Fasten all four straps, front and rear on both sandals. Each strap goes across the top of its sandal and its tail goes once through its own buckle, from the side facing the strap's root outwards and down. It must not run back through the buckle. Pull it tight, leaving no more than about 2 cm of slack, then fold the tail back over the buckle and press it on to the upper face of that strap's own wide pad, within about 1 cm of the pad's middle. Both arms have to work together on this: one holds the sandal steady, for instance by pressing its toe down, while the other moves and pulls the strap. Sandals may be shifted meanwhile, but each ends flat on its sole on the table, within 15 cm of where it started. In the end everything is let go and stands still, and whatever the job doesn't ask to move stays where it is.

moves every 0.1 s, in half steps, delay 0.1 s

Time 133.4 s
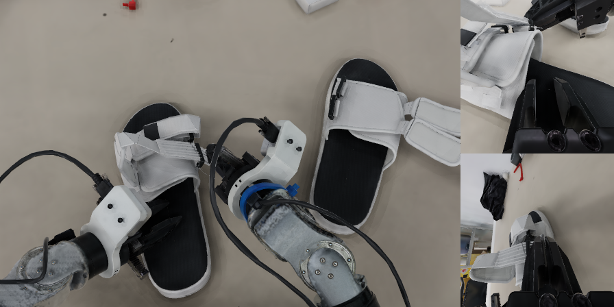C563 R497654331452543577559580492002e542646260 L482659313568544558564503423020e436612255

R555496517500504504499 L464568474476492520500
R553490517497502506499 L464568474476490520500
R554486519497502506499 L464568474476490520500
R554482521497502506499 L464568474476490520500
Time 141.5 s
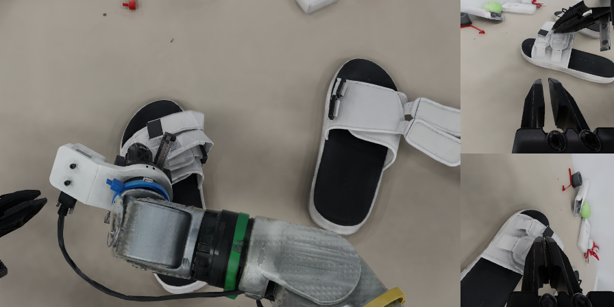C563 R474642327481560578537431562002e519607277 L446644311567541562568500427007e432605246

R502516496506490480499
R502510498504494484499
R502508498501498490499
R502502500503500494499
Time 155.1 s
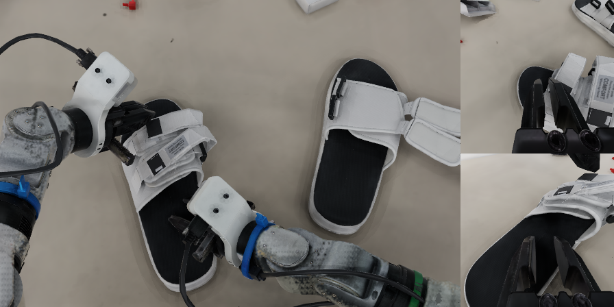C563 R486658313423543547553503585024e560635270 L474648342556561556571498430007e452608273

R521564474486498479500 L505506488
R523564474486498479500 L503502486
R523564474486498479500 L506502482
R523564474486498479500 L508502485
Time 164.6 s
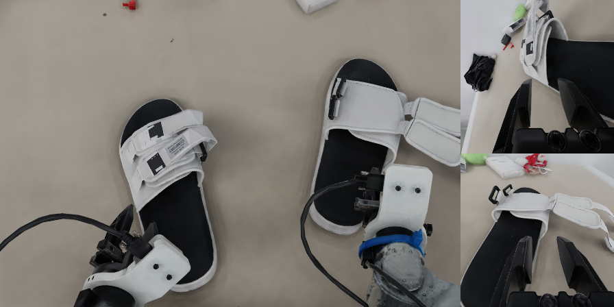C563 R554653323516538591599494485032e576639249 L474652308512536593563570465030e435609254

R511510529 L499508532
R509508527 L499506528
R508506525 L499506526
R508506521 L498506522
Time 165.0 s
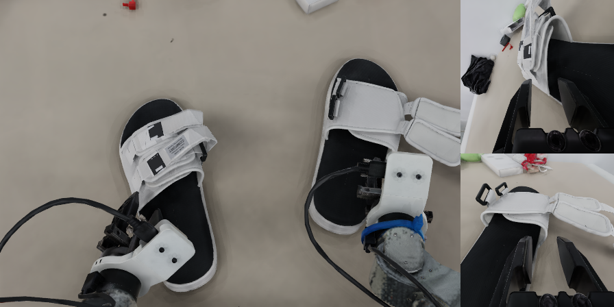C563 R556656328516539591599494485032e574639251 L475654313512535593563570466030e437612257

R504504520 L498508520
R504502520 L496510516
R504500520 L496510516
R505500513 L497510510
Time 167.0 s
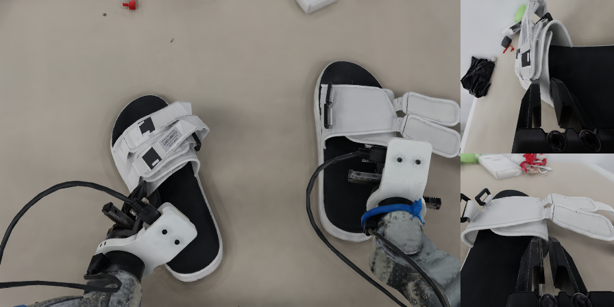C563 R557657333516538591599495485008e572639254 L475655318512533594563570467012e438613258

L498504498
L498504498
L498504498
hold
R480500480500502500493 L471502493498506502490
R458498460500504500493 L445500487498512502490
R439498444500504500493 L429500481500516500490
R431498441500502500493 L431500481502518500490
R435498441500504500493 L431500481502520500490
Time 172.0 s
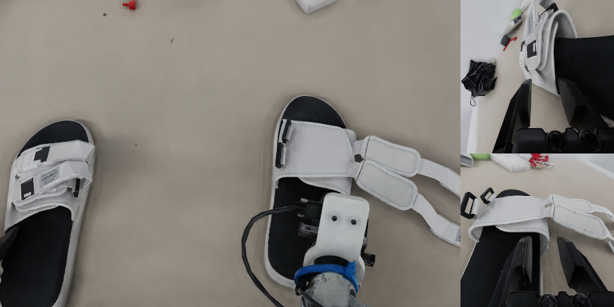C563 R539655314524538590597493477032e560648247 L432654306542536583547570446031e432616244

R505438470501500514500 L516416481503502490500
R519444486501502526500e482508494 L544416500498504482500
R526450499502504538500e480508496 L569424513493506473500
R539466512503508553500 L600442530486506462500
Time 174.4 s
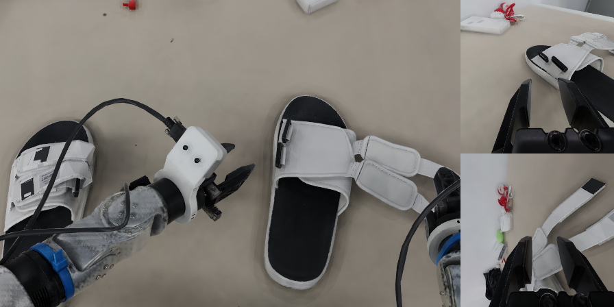C563 R566647315516549586521583449032e552652242 L505649327570536562566500425031e446616267

L504494500
hold
hold
hold
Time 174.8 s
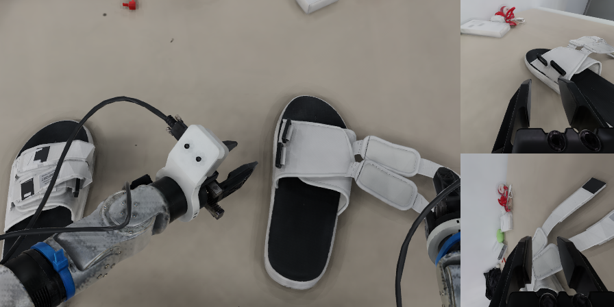C563 R566647315516548586521584449032e551652242 L505648327570535562566500425031e446616267

hold
R507522511500506500500
R512546523500512500500
R513556527498512500500
R511550527498506498500
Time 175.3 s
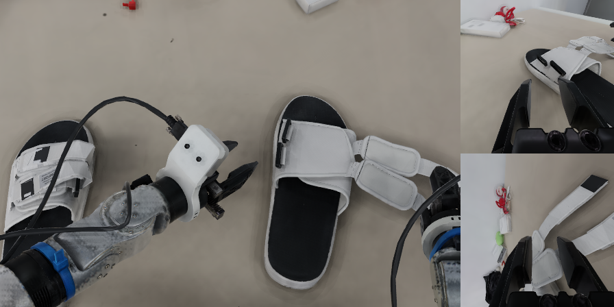C563 R567652317518548586518584449032e550652242 L505648327570535562566500425031e446616267

R511528533
R508516539
R509506533500502500491
R508504525500502500491
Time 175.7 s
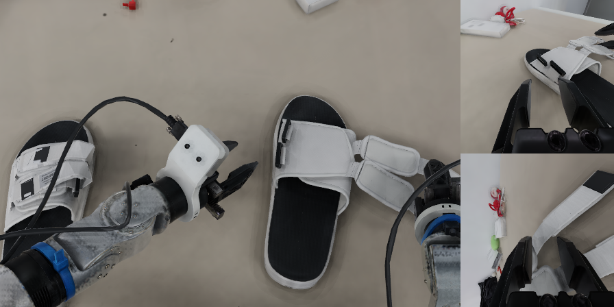C563 R568658323519549585518583448030e550651244 L505648327570535562566500425031e446616267

R507498515500502498486
R505494509502502498490
R504492504502502498489
R504490504502502500492
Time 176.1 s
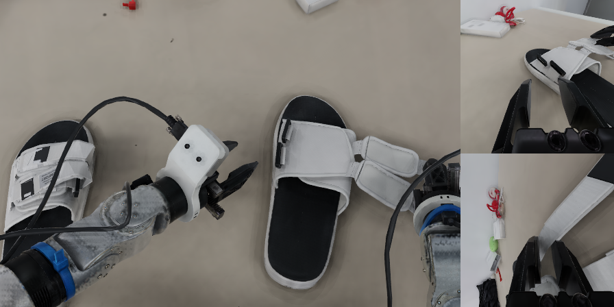C563 R569658325519549585518583447013e550651246 L505648327570535562566500425031e446616267

R502490502502500500490
R502490502500500500494
R504492502
R504492502
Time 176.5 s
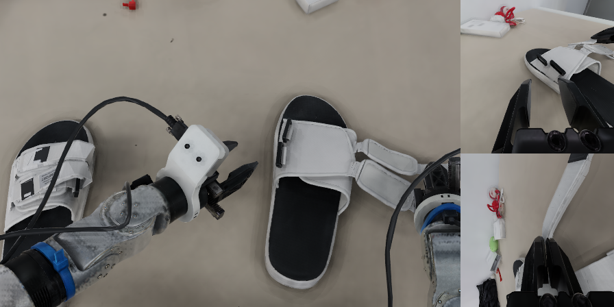C563 R569658325519550585519583447002e550651247 L505648327570535562566500425031e446616267

R502492502
R502492502
R502492502
R502494502
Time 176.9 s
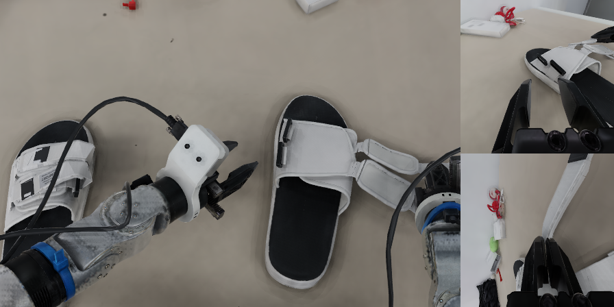C563 R569658326519550585518583447002e550651247 L505648327570535562566500425031e446616267

hold
hold
hold
R494488503502494484499
R489476505503486470499
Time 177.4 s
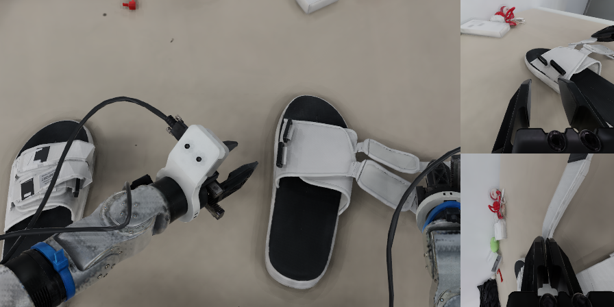C563 R569657326520549585519583448002e551651247 L505648327570535562566500425031e446616267

R483470508504480460499
R477470510502476460499
R477474510502478460499
R477474508502478458499
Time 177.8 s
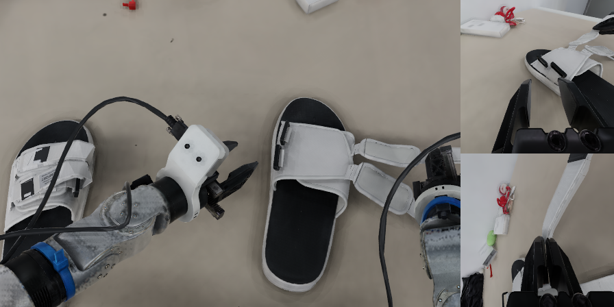C563 R568651327521543588542577452002e554650248 L505648327570535562566500425031e446616267

R475472510502478458499
R475472510502480458499
R475472510502482458499
R475472510502482458499
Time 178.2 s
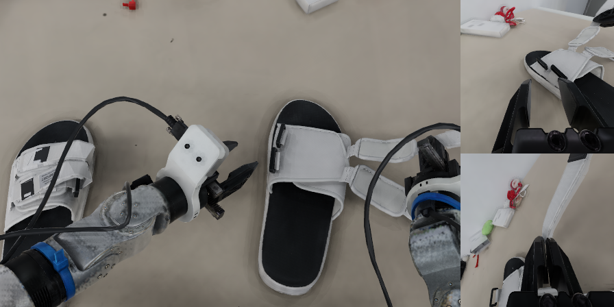C563 R565645329521536591566564460002e558649249 L505648327570535562566500425031e446616267

R475472510500482456499
R475474510500484456499
R475478510500486456499
R475480508502486458499
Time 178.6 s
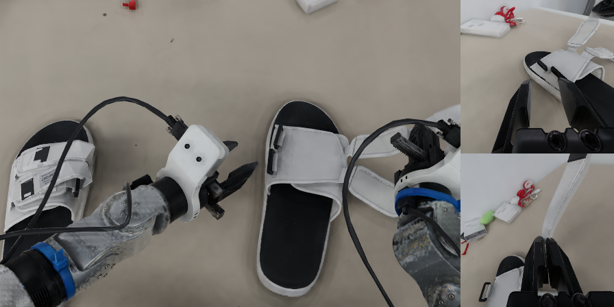C563 R560639331519529594584544469002e562646252 L505648327570535562566500425031e446616267

R475482508500488456499
R475482510500488456499
R475484510500490456499
R479488508500492456499
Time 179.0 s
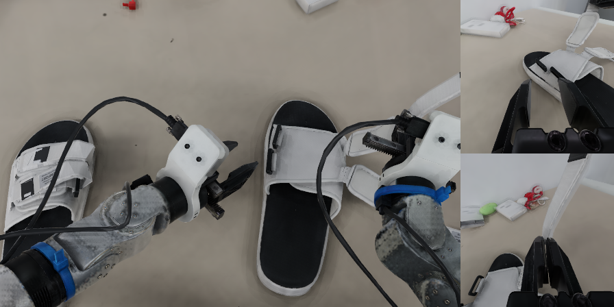C563 R555634333517523596595520478002e565643255 L505648327570535562566500425031e446616267

R483490508500492456499
R487492507500494454499
R489494507498494454499
R491494507498496454499
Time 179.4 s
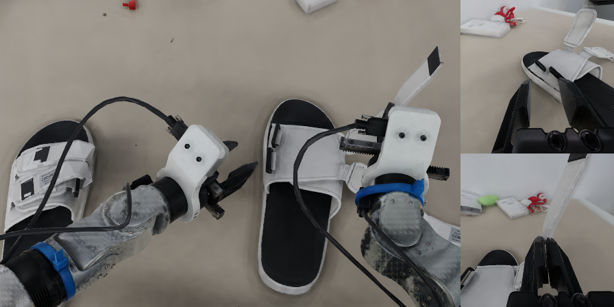C563 R550632334516518597599493485002e567640259 L505648327570535562566500425031e446616267

R493496507498496456499
R495496508498498456499
R497498508498498454499
R499498506498498454499
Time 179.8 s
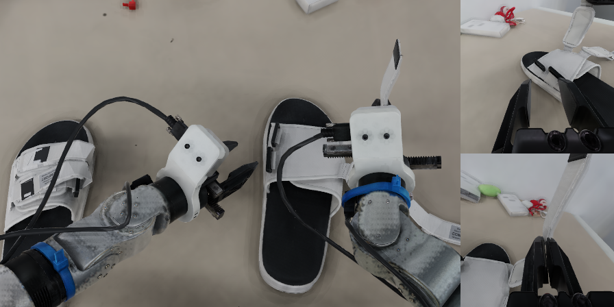C563 R547630335515514598594467491002e568637262 L505648327570535562566500425031e446616267

R501498506498498454499
R501498506498496456499
R501498506498496456499
R503498506498496456499
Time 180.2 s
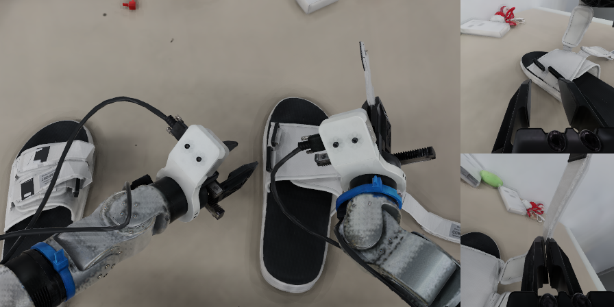C563 R544630336513512598583444495002e569633265 L505648327570535562566500425031e446616267

R503498506498494456499
R507500507498494456499
R506500505498494456499
R504498504498492456499
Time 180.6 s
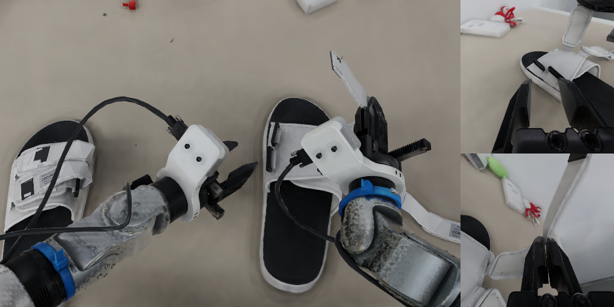C563 R543631336510510599562422502002e572628268 L505648327570535562566500425031e446616267

R504498504498492456499
R504498504498492456499
R503498506498492458499
R505498507500494458499
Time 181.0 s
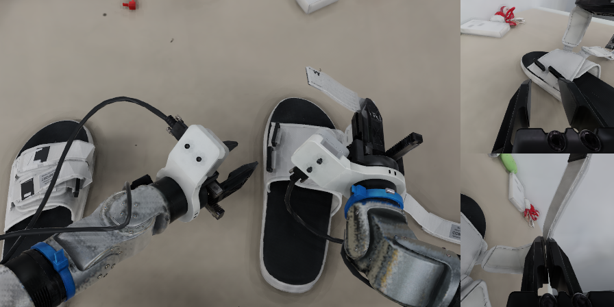C563 R541632336504511599538408508002e573623270 L505648327570535562566500425031e446616267

R507496507503498472499e499490506
R508492505503502486499
R507488507504504496499
R507486507504504500499
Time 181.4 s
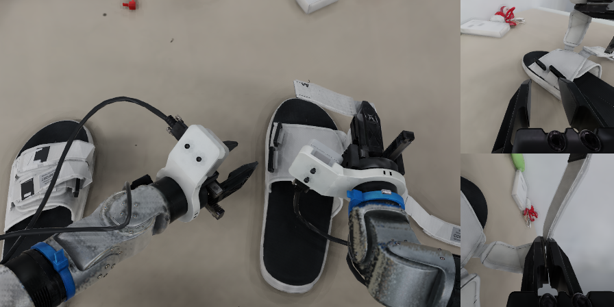C563 R541633336502512599523403511002e573620271 L505648327570535562566500425031e446616267

R507486507506504503499
R507486507506504503499
R507486507506504503499
R507490507
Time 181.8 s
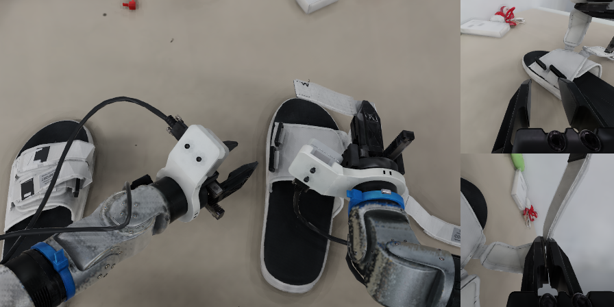C563 R541633336503511599523403510002e573620271 L505648327570535562566500425031e446616267

R504494504
R502496502
hold
hold
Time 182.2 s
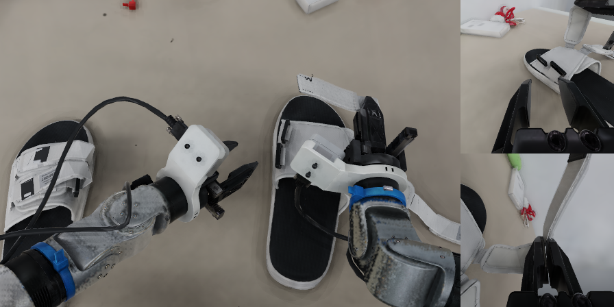C563 R541632337504510599524403509002e573620271 L505648327570535562566500425031e446616267

hold
R500500500500498500514 L508500505
R500500500500498500510 L515500510
R496500500502492502511 L509500509
R490502499504484504505 L499500506
R484500498507472507500 L496500504
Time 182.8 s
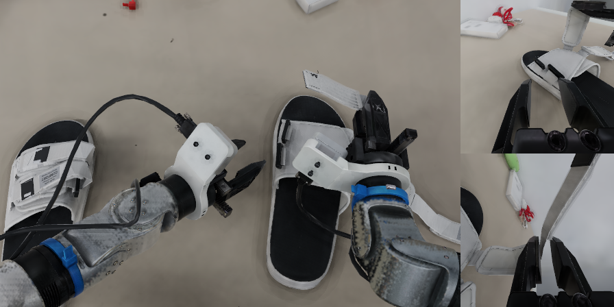C563 R542631337502508600524403507015e574620270 L508648328571535561566500425031e448616268

R478500498509464511500 L498500504
R474498497511460513500 L498500504
R472498497511456513500
R472498497511456513500
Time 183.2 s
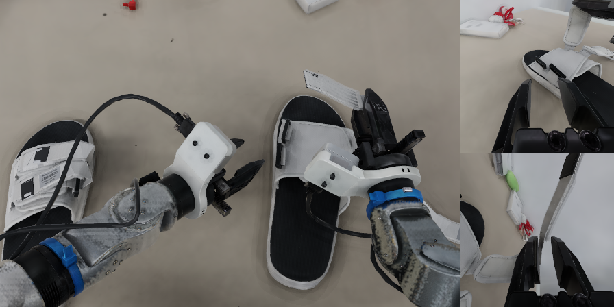C563 R540630337482500598529404505016e579617266 L507648328570535562566500425031e448616268

R474498497511456513500
R476498498511456513500
R482498496511458513500
R484500496511458513500
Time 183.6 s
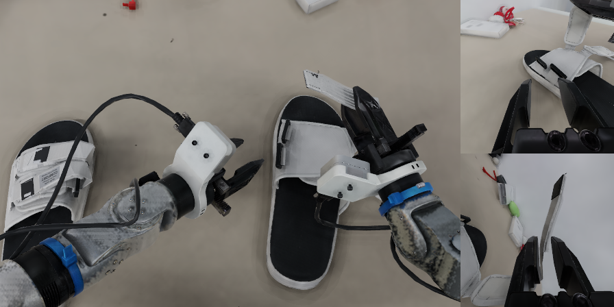C563 R536628336461491591535406505016e581616263 L507648328570535562566500425031e448616268

R484502496511458513500
R488502499511460513500
R492496499511464513500
R496494500507474511495
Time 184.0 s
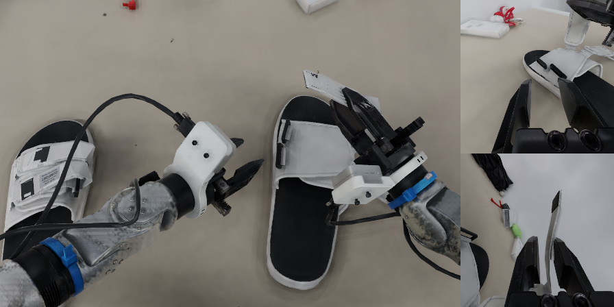C563 R533628336438479575540409507016e578620266 L507648328570535562566500425031e448616268

R502496500505482507495
R504496500502490504493
R504498500500496504495
R506496503
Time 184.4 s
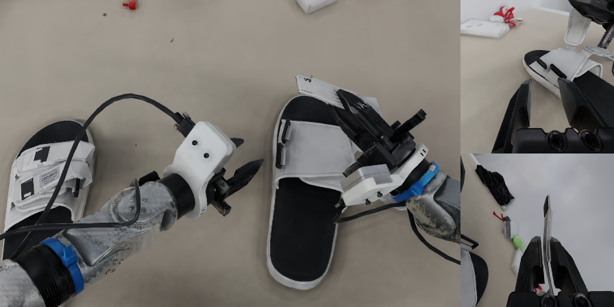C563 R532628335430474567542410509007e574622269 L507648328570535562566500425031e448616268

R504498502
R502498502
R502498502
R502496504500502502495
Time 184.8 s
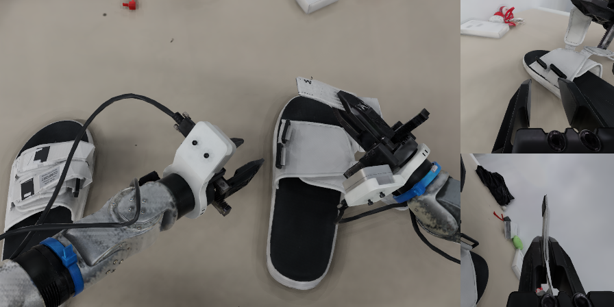C563 R532628335430474567542410509005e574622269 L507648328570535562566500425031e448616268

R502496502500502502495
R502502502501502494500
R502504500499504488500
R506514501498506476500
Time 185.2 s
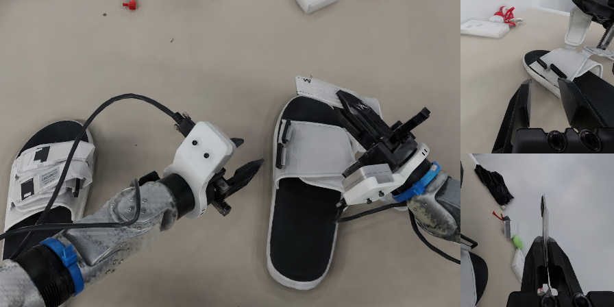C563 R532628336431475568542410509002e574621269 L507648328570535562566500425031e448616268

R504518498499506466499
R504526498498508460499
R504528498498508456499
R502528498498508456499
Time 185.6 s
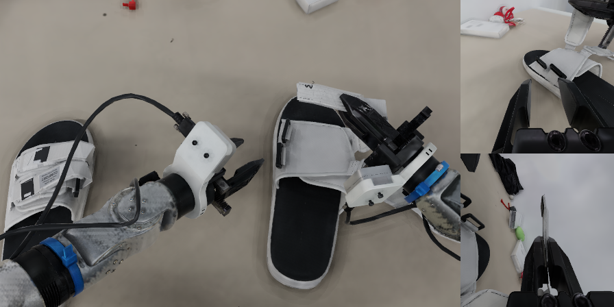C563 R534631336430489571524403508002e578618267 L507648328570535562566500425031e448616268

R502528498498508454499
R504528498498508454499e515488485
R504528498498508454499e511492485
R506522499500510456499
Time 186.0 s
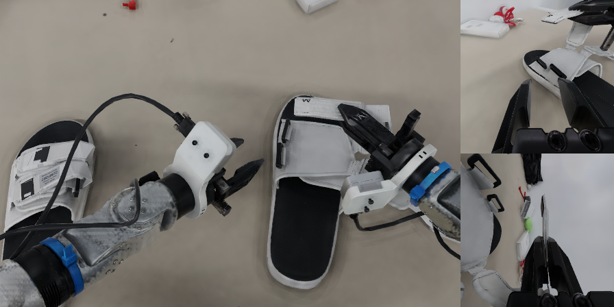C563 R534636335434509574497401510002e581614265 L507648328570535562566500425031e448616268

R510518501500510456499
R510518501500510458499
R508518501502508462499
R508516501501506468499
